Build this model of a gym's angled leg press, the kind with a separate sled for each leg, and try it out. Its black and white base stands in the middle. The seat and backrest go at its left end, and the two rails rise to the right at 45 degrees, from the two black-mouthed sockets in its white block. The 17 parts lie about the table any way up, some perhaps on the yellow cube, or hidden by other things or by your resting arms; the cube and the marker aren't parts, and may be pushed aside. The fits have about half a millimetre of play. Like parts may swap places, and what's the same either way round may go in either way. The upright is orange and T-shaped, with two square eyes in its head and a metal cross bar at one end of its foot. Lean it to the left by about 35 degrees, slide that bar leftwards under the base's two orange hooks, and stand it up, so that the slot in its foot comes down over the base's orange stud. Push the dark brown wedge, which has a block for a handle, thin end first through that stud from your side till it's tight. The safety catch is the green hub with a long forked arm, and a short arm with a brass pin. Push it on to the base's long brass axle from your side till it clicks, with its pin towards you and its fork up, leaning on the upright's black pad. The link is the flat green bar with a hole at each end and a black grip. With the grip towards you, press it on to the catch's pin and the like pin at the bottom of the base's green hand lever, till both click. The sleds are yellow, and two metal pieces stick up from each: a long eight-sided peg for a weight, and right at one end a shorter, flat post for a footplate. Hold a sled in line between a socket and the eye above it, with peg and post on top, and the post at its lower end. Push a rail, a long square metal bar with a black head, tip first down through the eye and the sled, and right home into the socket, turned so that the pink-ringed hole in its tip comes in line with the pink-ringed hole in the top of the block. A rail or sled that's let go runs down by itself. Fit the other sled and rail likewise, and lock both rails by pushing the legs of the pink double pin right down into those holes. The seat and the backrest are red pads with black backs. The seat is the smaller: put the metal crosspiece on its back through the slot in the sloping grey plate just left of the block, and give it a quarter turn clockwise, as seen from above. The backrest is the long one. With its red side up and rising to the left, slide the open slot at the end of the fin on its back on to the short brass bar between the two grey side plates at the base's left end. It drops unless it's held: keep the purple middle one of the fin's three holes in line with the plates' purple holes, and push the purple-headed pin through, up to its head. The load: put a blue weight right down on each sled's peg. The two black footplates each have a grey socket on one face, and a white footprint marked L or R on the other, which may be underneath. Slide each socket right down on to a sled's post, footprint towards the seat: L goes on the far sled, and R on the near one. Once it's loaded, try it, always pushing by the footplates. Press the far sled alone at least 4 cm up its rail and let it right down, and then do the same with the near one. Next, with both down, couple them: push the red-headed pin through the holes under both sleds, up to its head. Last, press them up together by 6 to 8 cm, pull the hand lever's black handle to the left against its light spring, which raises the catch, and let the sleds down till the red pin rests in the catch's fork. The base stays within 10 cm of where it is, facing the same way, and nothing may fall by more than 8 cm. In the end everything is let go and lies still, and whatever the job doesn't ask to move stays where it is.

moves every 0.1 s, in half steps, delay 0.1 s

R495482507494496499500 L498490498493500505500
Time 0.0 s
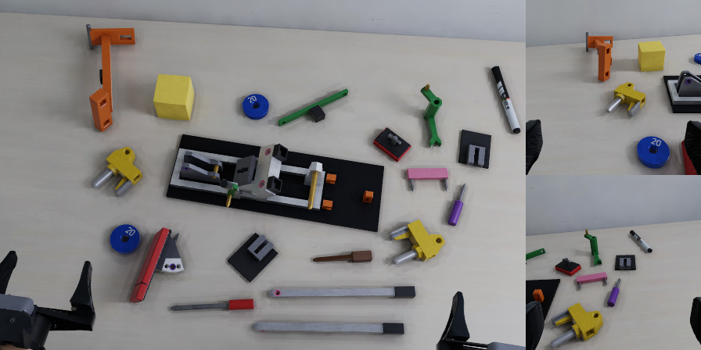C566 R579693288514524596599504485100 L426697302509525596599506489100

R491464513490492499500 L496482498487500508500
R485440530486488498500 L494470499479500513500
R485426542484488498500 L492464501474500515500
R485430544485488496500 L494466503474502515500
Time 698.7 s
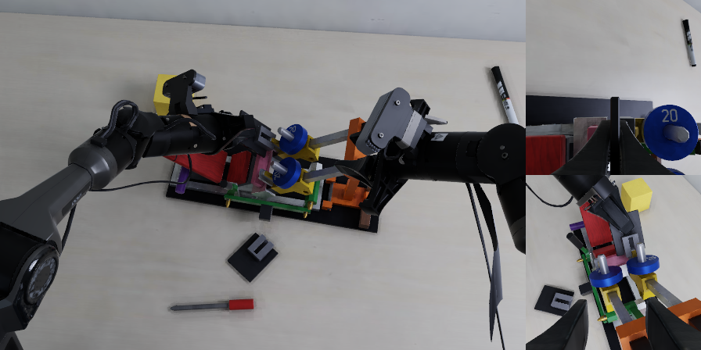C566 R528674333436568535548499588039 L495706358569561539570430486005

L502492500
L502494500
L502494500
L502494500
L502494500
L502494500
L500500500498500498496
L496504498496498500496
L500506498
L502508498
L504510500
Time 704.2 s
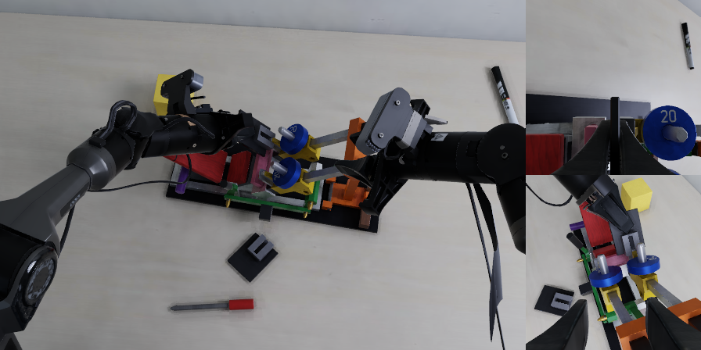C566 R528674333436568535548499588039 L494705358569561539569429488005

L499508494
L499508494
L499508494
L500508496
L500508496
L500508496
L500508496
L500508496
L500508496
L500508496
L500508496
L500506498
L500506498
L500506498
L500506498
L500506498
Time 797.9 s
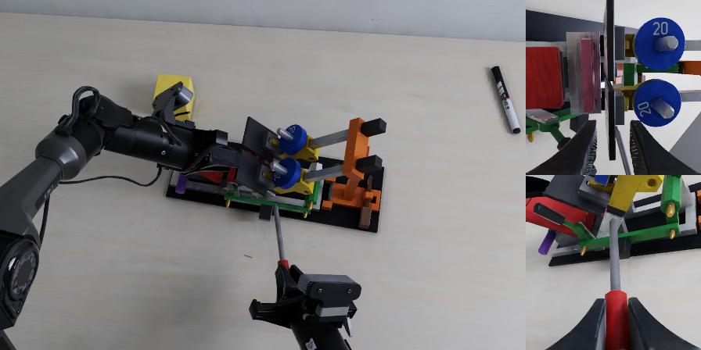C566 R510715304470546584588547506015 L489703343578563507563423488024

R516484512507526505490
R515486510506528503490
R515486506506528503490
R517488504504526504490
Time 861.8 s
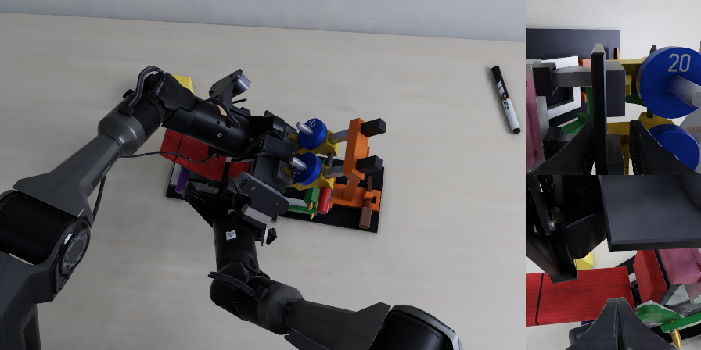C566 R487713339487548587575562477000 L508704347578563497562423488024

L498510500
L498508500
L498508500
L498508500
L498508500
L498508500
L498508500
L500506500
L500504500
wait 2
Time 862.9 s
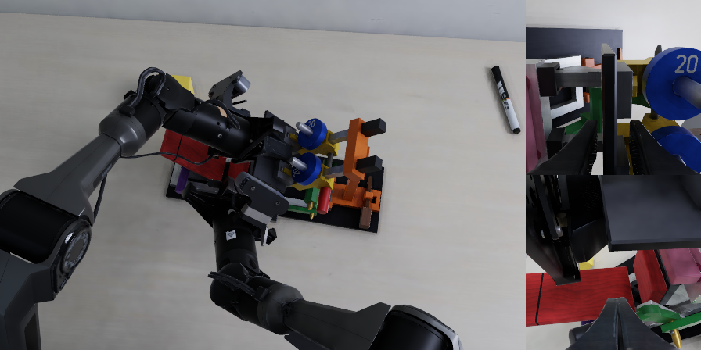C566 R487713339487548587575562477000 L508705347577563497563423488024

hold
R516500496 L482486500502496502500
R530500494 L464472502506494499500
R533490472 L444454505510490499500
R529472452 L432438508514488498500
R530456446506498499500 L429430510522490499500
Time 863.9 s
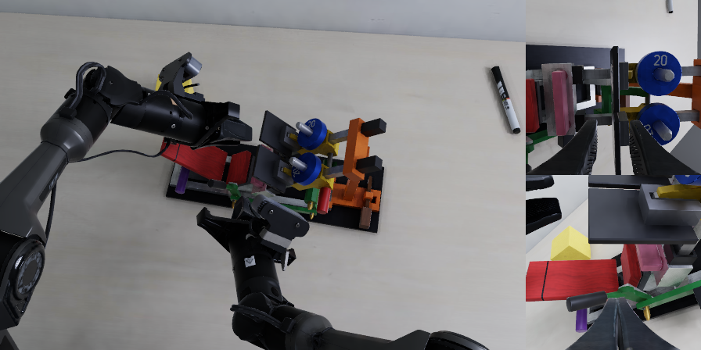C566 R494707328484547587577561481005 L492693349577563511564425485030

R557452457516480484539 L430438506531498508514
R541462469513484488519 L448450504523498507500
R547468474514486486506 L448452502523498507500
R559472473516486482500 L441450497525498509500
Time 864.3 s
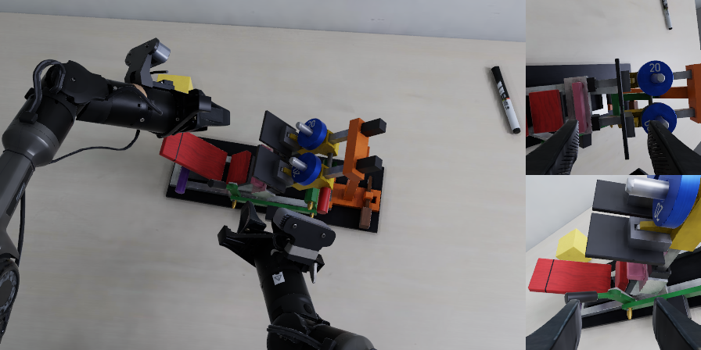C566 R501701322479544588582556491049 L482685351574564522567430477049

R571472469518484478500 L431442496529498511500
R552478480514488484500 L449454496523498507500
R559482489516490484500 L455458493521498510500
R576488497518494480500 L452460490519498510500
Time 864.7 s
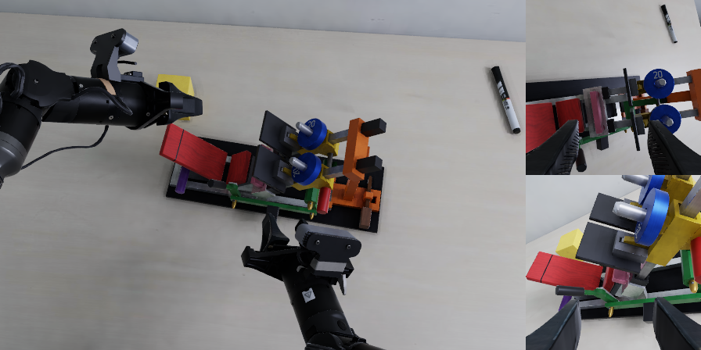C566 R509698317475540588588548503049 L473677352570563532571436470049

R588488498519494476500 L448458488522498512500
R592492497519496474500 L450458486522498512500
R592496495521496473500 L458464485517500510500
R586500494519496476500 L466470486515500508500
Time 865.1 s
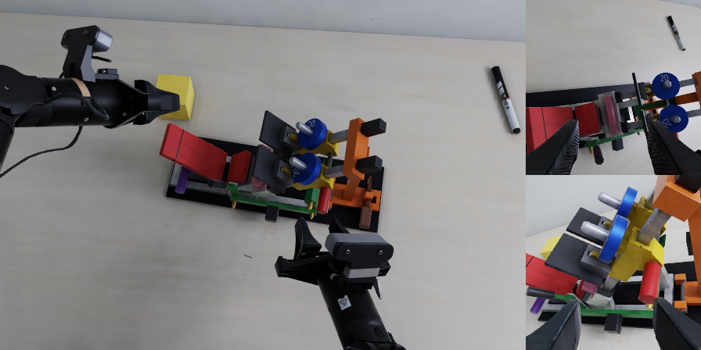C566 R522698316476537590593536510049 L465672351566563540575443466049

R576502495517496476500 L474476487511500507500
R564502496516496480500 L480482488509502507500
R552502496514498484500 L487484489507502505500
R540500497513498488500 L489486489507502505500
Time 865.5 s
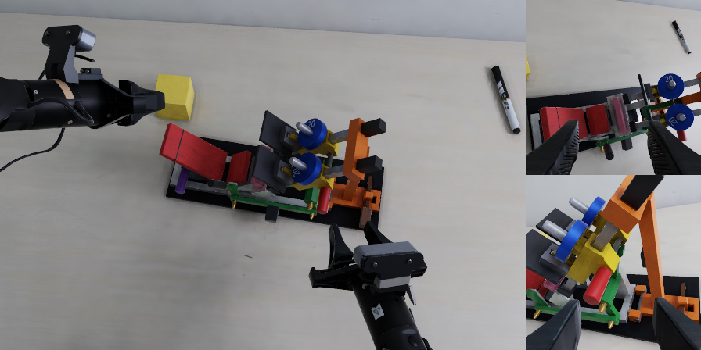C566 R533699316478533592597521515049 L461669350564563544577448464049

R534500498511500491500 L493488491
R530502500509500493500 L497490490
R526502501507500493500 L497492492
R524506499505500493500 L499494492
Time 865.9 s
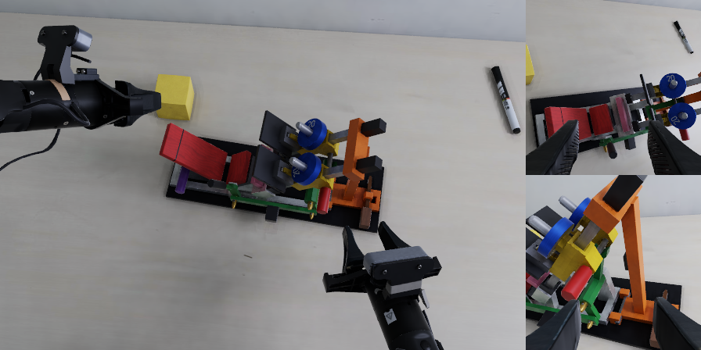C566 R538700315479530593597514518049 L460668350563563545578449463049

R520506500504502496500 L499492492
R520510500504502496500 L499492494
R520510500503500494500 L499492494
R518510498504500496500 L499492494
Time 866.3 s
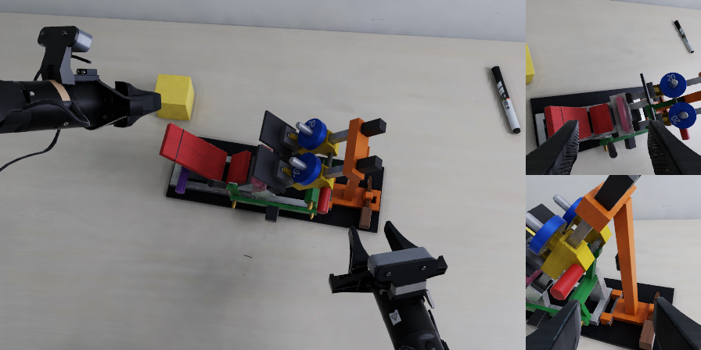C566 R540701316479530593598510518049 L460668350563563545578449463049

R514506496 L499492494
R510502497 L499490494
R510502497 L499492494
R510502499 L499492494
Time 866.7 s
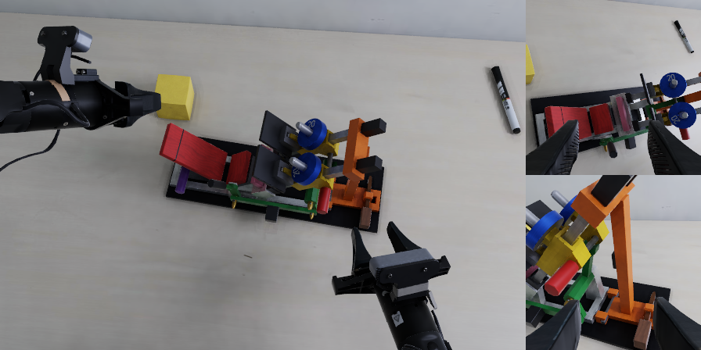C566 R541702316479529593598508519049 L460668350563563545578449463049

R510502499 L499494494
R508502497 L499494494
R508502497 L500494496
R508502497 L500494496
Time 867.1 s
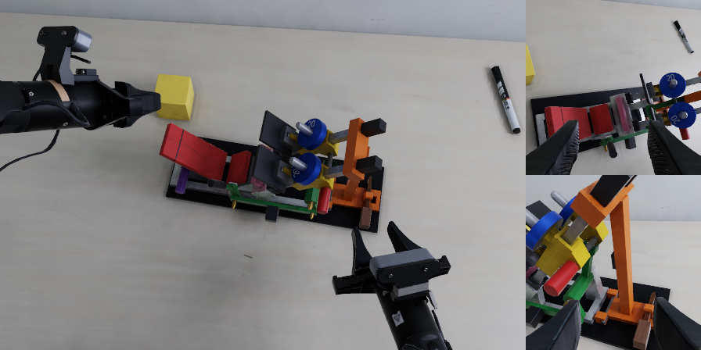C566 R541701316479529593598508519049 L460668350563563545578449462049

R508502497 L500496496
R508502497 L500496496
R508502497 L500494496
R506502497 L500494496
R504502500 L500494496
L500494496
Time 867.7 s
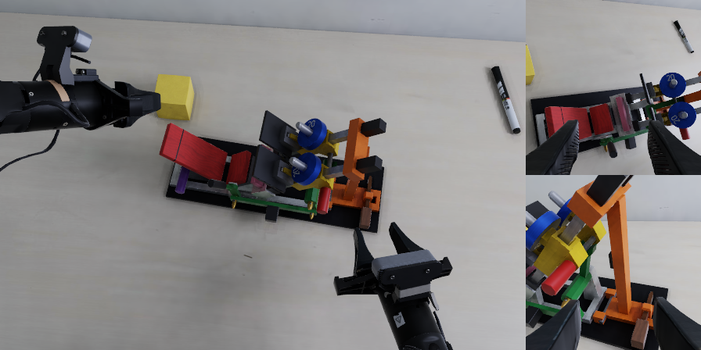C566 R542702315480529594598508519049 L460668350563563545578450462049

L500494496
L500496496
L500496496
hold
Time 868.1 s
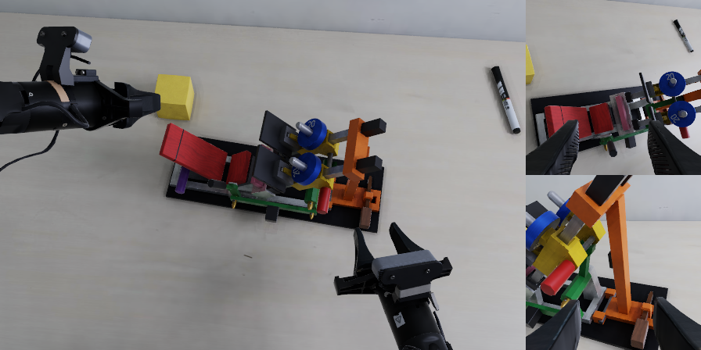C566 R542702315480529594598509518049 L460668349563563545578450462049

hold
hold
hold
hold
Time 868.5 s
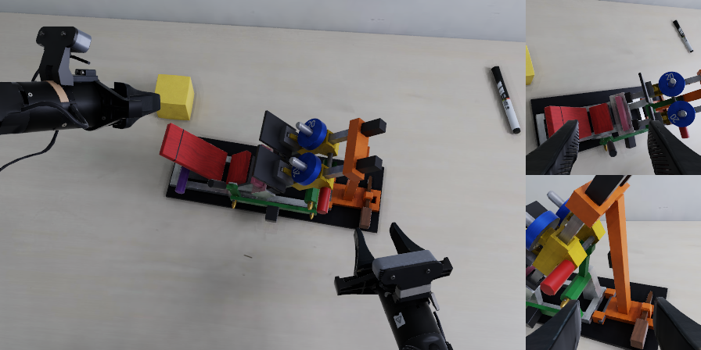C566 R542702315480529594598509518049 L460667349563563545578450462049

hold
hold
hold
hold
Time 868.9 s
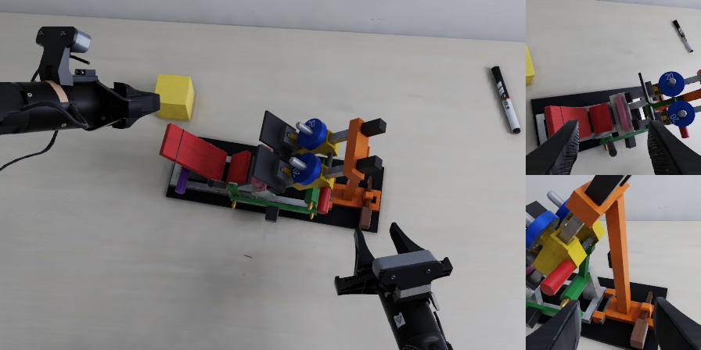C566 R542702315480529594598509518049 L460667349563563545578450461049

hold
hold
hold
hold
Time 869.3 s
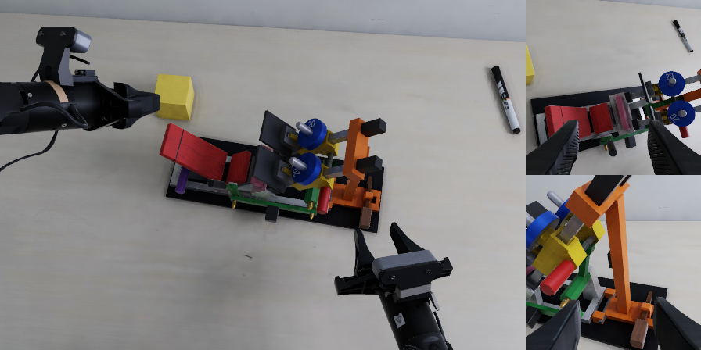C566 R542702315480529594598509518049 L460667349563563545578450461049

done
